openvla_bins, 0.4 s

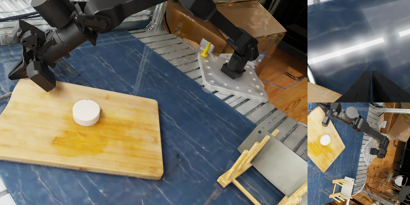R -325 -63 600, -84 54 7, -37 -67 64, 2. Camera 427, 27 -75 -61

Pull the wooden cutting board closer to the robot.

146 129 132 136 143 114 11
